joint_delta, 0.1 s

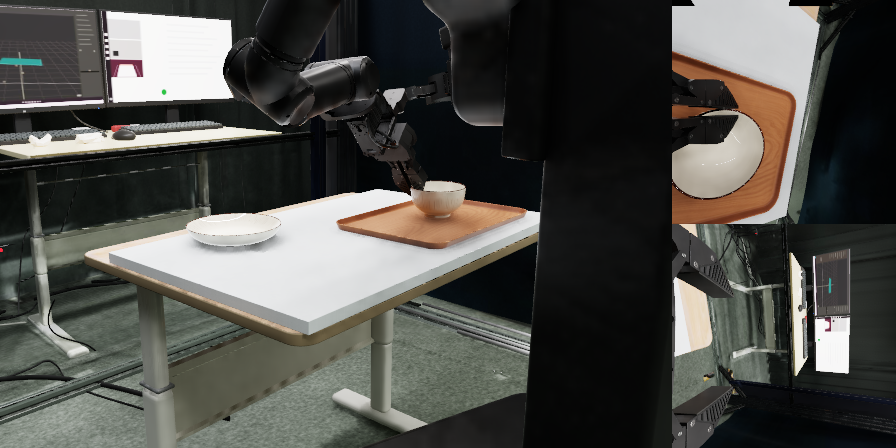R joints 3 -8 -4 -121 -8 37 7, 588 -243 238, 96 13 -27, 13 -99 0, 108. L joints -37 17 -60 -95 41 57 0, 412 -153 61, 26 -60 -76, -87 -49 9, 9. Camera -705 659 321, 85 -47 -24, -48 -88 0

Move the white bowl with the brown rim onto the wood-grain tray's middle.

L500501499502499500500491
